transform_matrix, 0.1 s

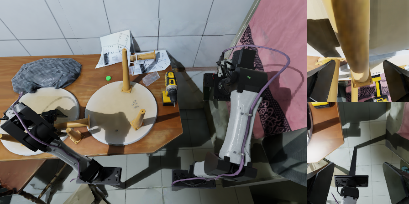R 275 -276 322, 50 1 -86, 0 -100 -1, 87. L 240 467 46, 22 -25 -94, 97 12 20, 86. Camera -96 -26 891, 51 1 -86, 4 -100 1
right matrix: 0.864 0.001 0.504 0.275 -0.004 -1.000 0.009 -0.276 0.504 -0.009 -0.864 0.322; gripper: 0.087
left matrix: -0.066 0.972 0.225 0.240 0.960 0.124 -0.253 0.467 -0.274 0.199 -0.941 0.046; gripper: 0.086

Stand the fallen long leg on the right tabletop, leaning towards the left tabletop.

right matrix: 0.864 0.001 0.504 0.275 -0.004 -1.000 0.009 -0.276 0.504 -0.010 -0.864 0.323
left matrix: -0.066 0.971 0.228 0.241 0.961 0.124 -0.248 0.468 -0.269 0.203 -0.941 0.044; gripper: 0.087
